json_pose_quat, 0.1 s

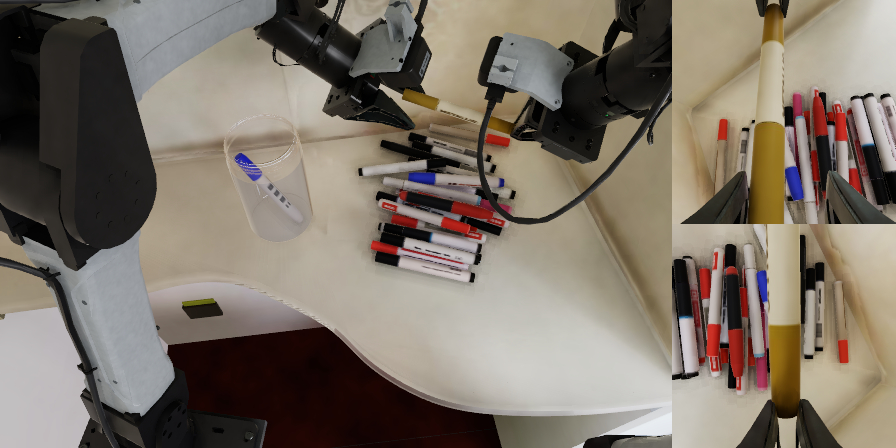R 350 -135 208, 40 36 -84, 91 -23 34, 12. L 374 -6 208, 3 -77 -63, -92 22 -32, 39. Camera -57 -6 600, 54 13 -83, 15 -99 -6
{"right": {"position": [0.350, -0.135, 0.208], "rotation": [0.009, -0.731, -0.621, -0.283], "gripper": 0.012}, "left": {"position": [0.374, -0.006, 0.208], "rotation": [0.225, 0.505, -0.749, 0.366], "gripper": 0.039}}

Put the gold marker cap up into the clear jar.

{"right": {"position": [0.341, -0.135, 0.215], "rotation": [0.007, -0.726, -0.623, -0.290], "gripper": 0.000}, "left": {"position": [0.365, -0.013, 0.228], "rotation": [0.232, 0.489, -0.746, 0.388], "gripper": 0.040}}
